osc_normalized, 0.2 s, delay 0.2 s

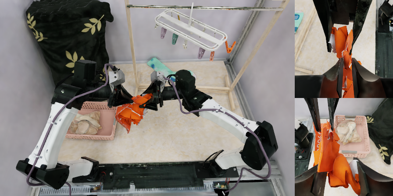R 232 43 304, 1 100 -10, 100 -1 -1, 46. L 210 89 355, 12 -93 -35, -99 -13 1, 15. Camera -184 18 932, 56 0 -83, -3 -100 -2

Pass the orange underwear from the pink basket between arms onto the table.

[-0.002, 0.001, -0.001, -0.003, 0.006, 0.002, 0.91, -0.004, -0.002, -0.002, 0.006, -0.001, -0.005, -0.41]
